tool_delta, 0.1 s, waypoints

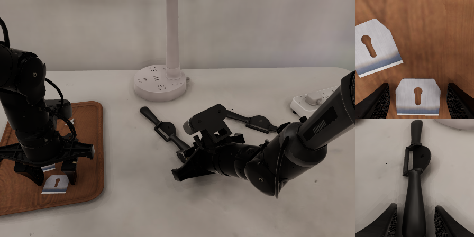R 26 457 443, -51 54 67, 80 1 60, 37. L -230 451 369, 0 100 5, 100 0 3, 55. Camera 468, 0 64 77, 100 0 0

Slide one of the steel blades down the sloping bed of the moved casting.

R502499500500500499492 L500498501500501501491
